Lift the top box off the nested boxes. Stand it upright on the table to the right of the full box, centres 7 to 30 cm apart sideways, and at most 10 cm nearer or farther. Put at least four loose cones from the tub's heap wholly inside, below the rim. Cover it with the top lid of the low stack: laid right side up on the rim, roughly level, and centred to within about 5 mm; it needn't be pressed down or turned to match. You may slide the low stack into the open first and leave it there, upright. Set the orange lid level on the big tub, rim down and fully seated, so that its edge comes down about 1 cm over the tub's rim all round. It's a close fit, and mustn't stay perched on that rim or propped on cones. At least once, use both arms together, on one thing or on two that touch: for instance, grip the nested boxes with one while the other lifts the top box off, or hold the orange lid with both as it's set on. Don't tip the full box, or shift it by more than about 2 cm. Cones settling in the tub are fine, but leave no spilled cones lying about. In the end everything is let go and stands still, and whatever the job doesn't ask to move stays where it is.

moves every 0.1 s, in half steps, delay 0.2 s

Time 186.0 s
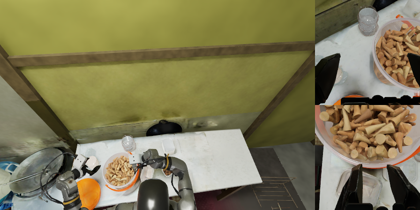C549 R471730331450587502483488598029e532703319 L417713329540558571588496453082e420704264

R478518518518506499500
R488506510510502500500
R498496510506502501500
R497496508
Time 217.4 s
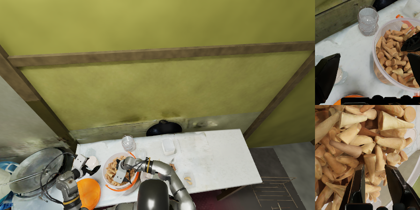C549 R444740330451586515417448523025e513701313 L417713329540558571588496453082e420704264

R493522505
R497516504
R500508502
R500508498500500500476
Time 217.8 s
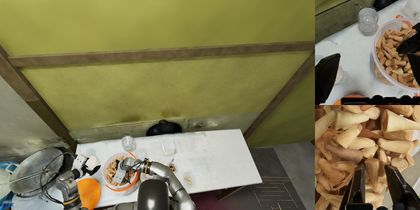C549 R443743331451586515417448522025e511702312 L417713329540558571588496453082e420704264

R502508500498502500476
R502508498498500500479
R502508500498502500479
R500508498498500500479
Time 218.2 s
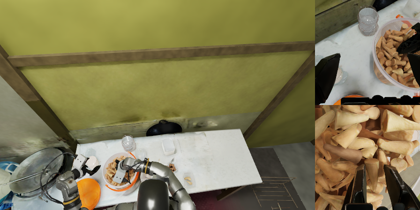C549 R443743331450586515417448522022e511702312 L417713329540558571588496453082e420704264

R498508500498502502483
R498504500500500502486
R498504498500500502486
R498504498500500502486
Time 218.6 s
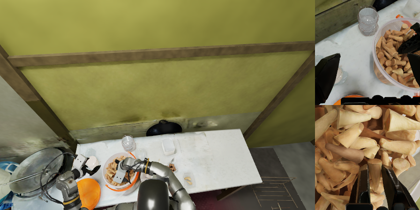C549 R443744331451586515417449522015e511702312 L417713329540558571588496453082e420704264

R500504500
R500504500
R500504500
R500504502
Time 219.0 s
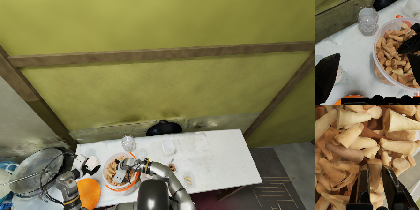C549 R443744331451586515417449522015e511702312 L417713329540558571588496453082e420704264

R502486498
R506468499
R511442496
R514426492
